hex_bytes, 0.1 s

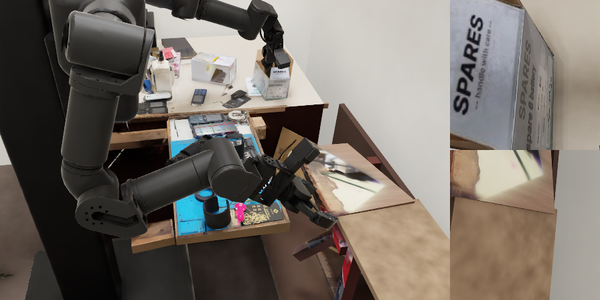R 258 740 750, 76 60 23, 29 -1 -96, 108. L 195 785 1547, 9 95 29, -96 16 -23, 20. Camera 836, 0 60 80, 100 0 0

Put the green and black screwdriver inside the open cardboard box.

8008008008008008000008077FF7FF800800800BED
